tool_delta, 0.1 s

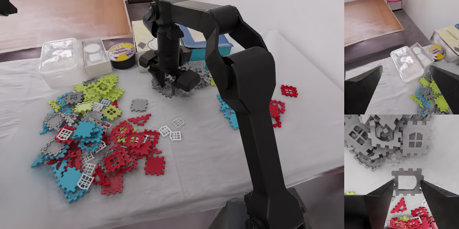R -9 440 468, -1 100 0, 77 1 -64, 43. L -431 223 518, 9 65 75, 99 1 -13, 86. Camera 501, 1 77 63, 100 -1 0

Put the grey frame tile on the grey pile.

R502498500500500499489 L500500500
